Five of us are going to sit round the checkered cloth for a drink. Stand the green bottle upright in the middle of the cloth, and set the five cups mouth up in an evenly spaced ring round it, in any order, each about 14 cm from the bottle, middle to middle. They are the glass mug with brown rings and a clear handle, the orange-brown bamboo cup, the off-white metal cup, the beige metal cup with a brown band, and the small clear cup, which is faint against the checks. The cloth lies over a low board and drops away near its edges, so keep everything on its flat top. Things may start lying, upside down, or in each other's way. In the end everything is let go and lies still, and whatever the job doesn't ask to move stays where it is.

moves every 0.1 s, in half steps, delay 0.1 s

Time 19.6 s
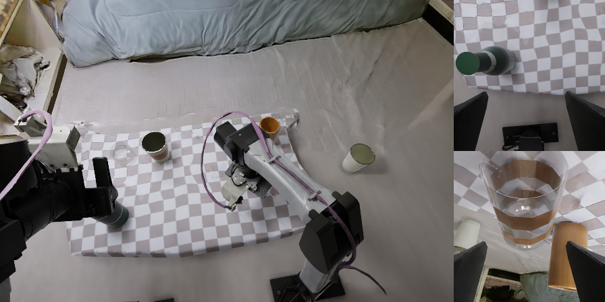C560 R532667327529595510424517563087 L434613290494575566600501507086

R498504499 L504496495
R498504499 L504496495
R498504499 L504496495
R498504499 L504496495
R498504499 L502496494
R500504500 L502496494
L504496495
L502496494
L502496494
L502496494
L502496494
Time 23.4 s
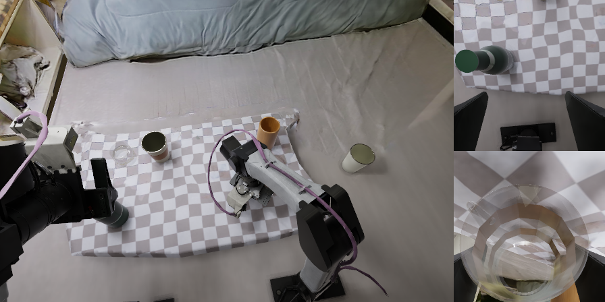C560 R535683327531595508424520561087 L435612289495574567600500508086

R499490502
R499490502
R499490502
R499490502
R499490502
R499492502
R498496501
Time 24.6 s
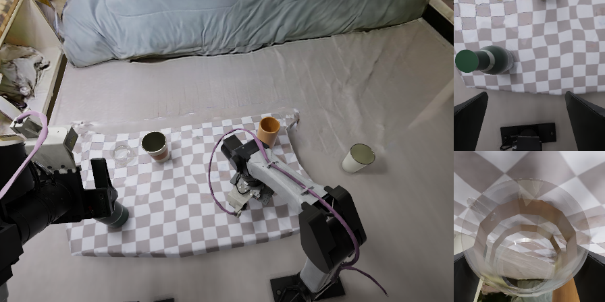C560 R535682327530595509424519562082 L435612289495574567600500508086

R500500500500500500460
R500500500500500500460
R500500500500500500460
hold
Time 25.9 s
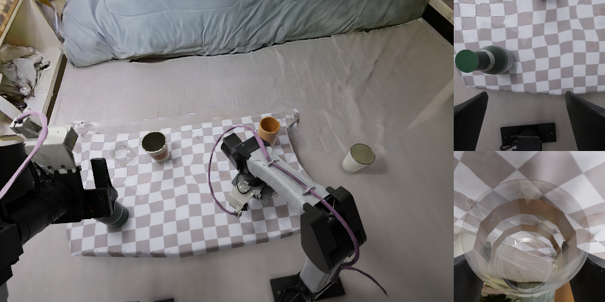C560 R535678326530595506423520561078 L435612289495574567600500508086

R471418508532522532490
R456418502538534548490
R447418497541542560490
R439430489534546570490
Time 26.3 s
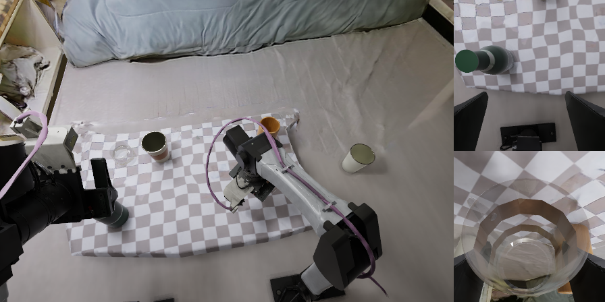C560 R531668327514597518429497570078 L435612289495574567600500508086

R436446477524546576490
R429464473515546579490
R425470472509544584490
R419476471500540587490
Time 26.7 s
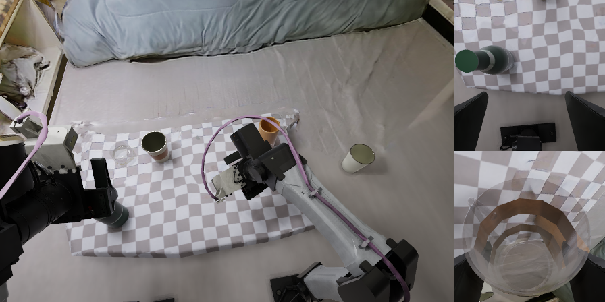C560 R521658327478589539460455580078 L435612289495574567600500508086

R418476468493536590490
R413480463486530592490
R410480458480524592490
R409482449474514592490
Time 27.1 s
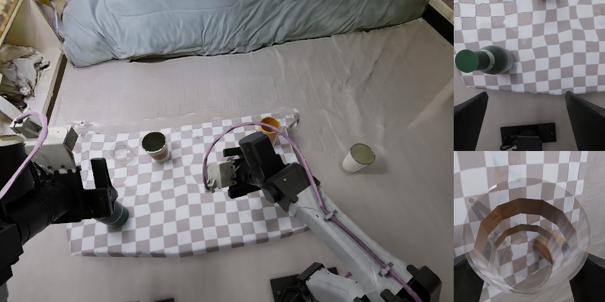C560 R510656325448571548498443582078 L435612289495574567600500508086

R410484443468508591490
R413490433463498587490
R415494428458492582490
R424502424456484573490
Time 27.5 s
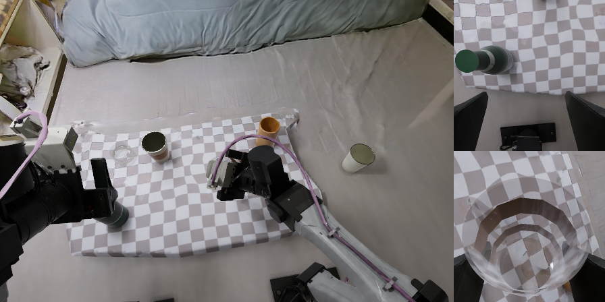C560 R498656320424545546526456586078 L435612289495574567600500508086

R431510422455480564490
R445514424458476552490
R453516426461476543490
R461520435464478531490
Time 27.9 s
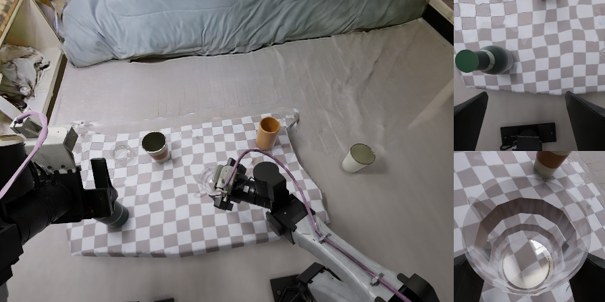C560 R491659312410527535530478593078 L435612289495574567600500508086

R466528444467480522490
R474540461470484510490
R481544474474488503490
R484540483479490500490
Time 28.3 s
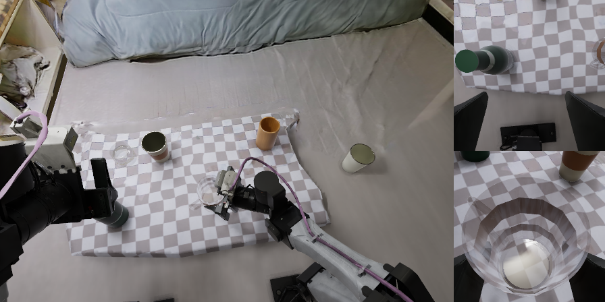C560 R488666307407525527526493596078 L435612289495574567600500508086

R485534487484492499490
R484524489487492501490
R486518490491492502490
R486508490493492502490
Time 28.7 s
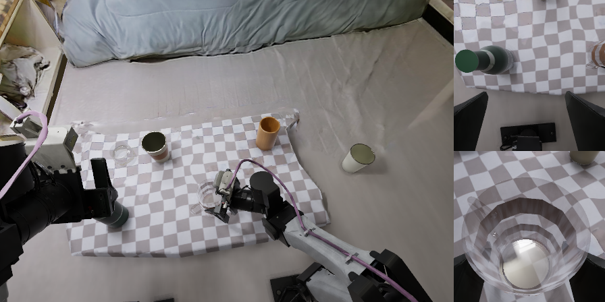C560 R488671306407528525526498597078 L435612289495574567600500508086

R487504488495492503490
R489502488495492503490
R489502488495492503490
R489502488495492503490
R489502488495492503490
R489502488495492503490
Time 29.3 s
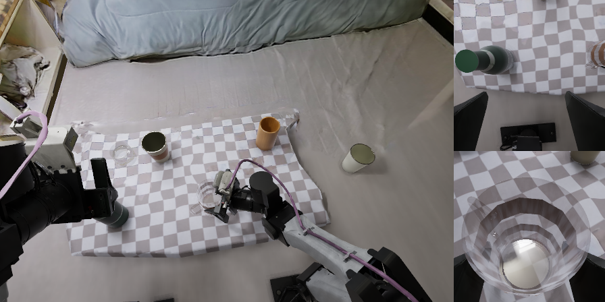C560 R487671306407528524525498597078 L435612289495574567600500508086

R491502489496494501490
R492502491496496501490
R493502494
R495502496
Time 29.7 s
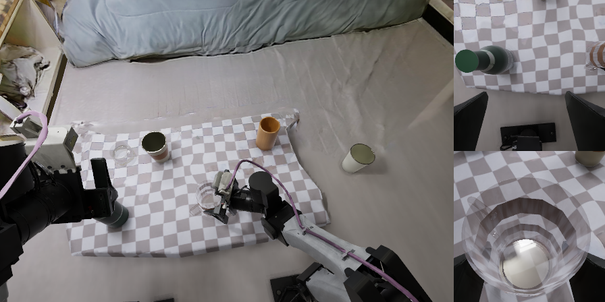C560 R487671305406527522523499597078 L435612289495574567600500508086

R495502496
R495502496
R497502497
R497502497
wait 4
R498502499496500499514
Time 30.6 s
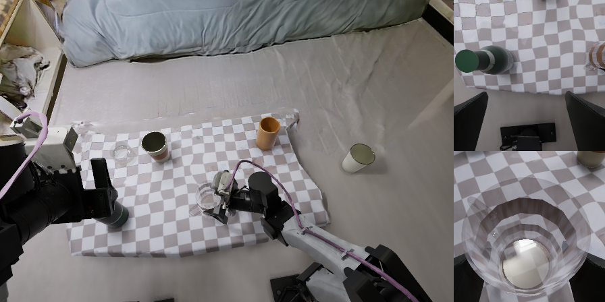C560 R486671305406527522522499597078 L435612289495574567600500508086

R498502499498500499510
R500500500498500499509
R503498505
R504498507
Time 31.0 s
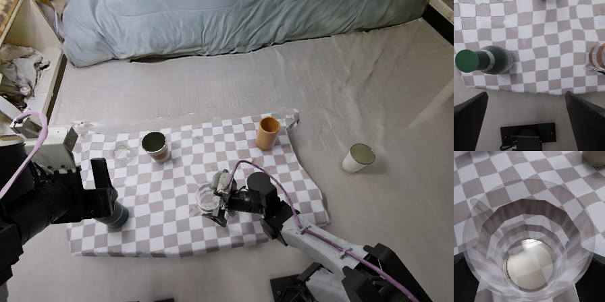C560 R486671304406527520521502598086 L435612289495574567600500508086

R504498509
R510494509
R517490507
R528484504
R537474502506502500500
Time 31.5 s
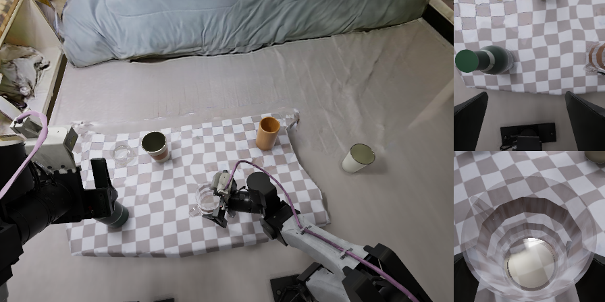C560 R487672303406529519521504598086 L435612289495574567600500508086

R550462500510502503500
R559458498512502501500
R574462504512510501500
R587470510511518499500
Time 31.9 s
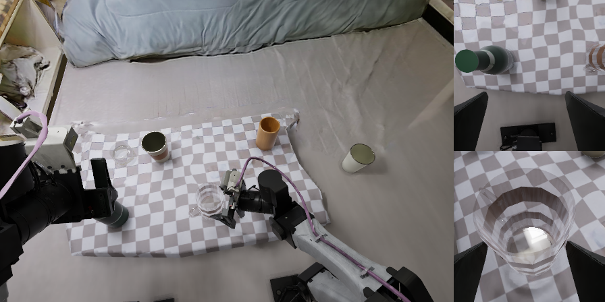C560 R495666302406529521523506597086 L435612289495574567600500508086

R598480534510538495500
R608492552509554492500
R602488587509568490500
R599484612505578489500
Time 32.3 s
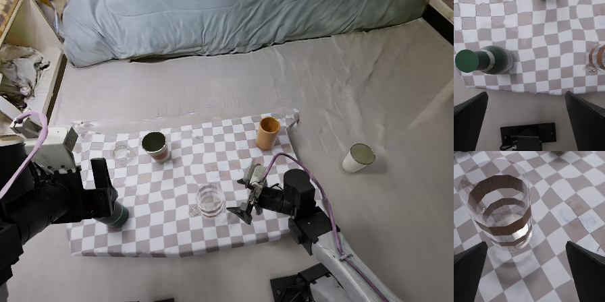C560 R507661308412528538540503592086 L435612289495574567600500508086

R595472631503582490500
R595452648507584491500
R598444651510586495500
R601444648509586496500
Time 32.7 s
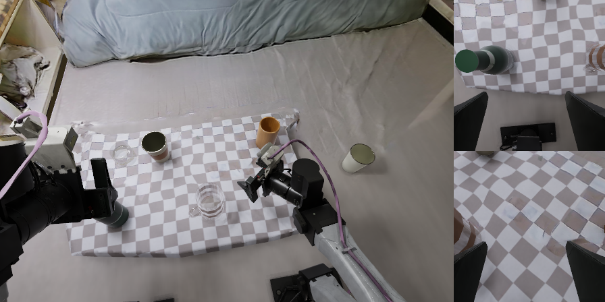C560 R519657329434530569573501569086 L435612289495574567600500508086

R603450634509582498500
R604452623510578501500
R596462607512570501500
R589470594512564501500
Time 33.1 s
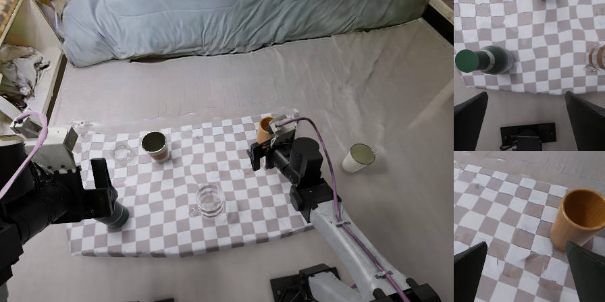C560 R529650348460527588591501541086 L435612289495574567600500508086

R575490573508552500500
R564504558506542500500
R552508538505530497500
R543506525506522495500
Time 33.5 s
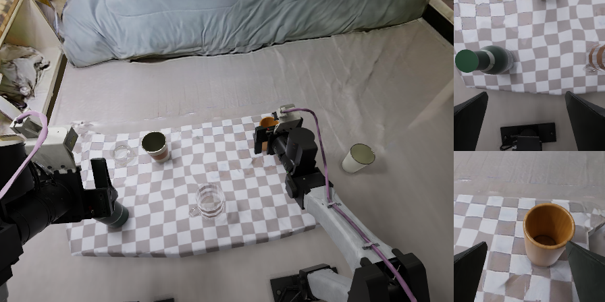C560 R534653357475525594597502525086 L435612289495574567600500508086

R537496517506518495500
R535496510504516495500
R533496507504514495500
R531496507504512495500
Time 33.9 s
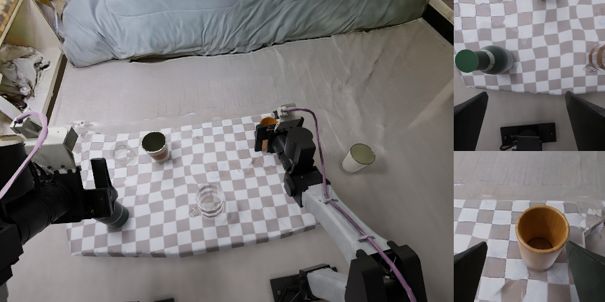C560 R535652358478524594597502523086 L435612289495574567600500508086

R529496506504512495500
R529496506502512494500
R529498506502512494500
R529496506504512495500
R529498506502512494500
R529498506502510494500
R529498506502510494500
R527498506502510494500
R527498506502510494500
R527498506502510494500
R527496506502510494500
R529498506502510494500
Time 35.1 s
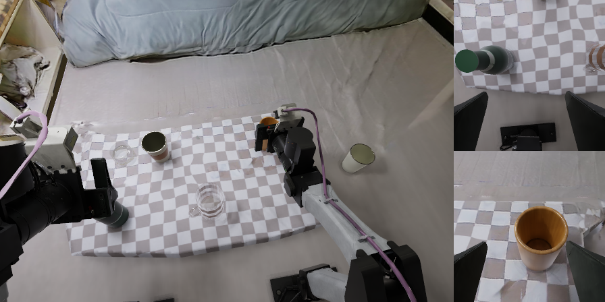C560 R536652358479524595598502522086 L435612289495574567600500508086

R526498505501510496500
R522498504501508496500
R522498504501508496500
R522498504502508494500
R522498504501508496500
R520498504501508496500
R520498504501508496500
R520498504501508496500
R520496504501508496500
R520502510501508496500
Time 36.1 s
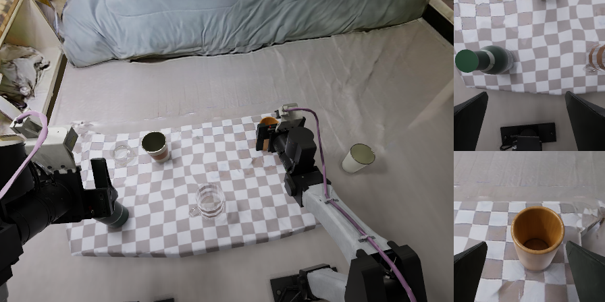C560 R537652359480524595598502520086 L435612289495574567600500508086

R519508514501506496500
R515524527503506497500
R510532536503504497500
R508544538
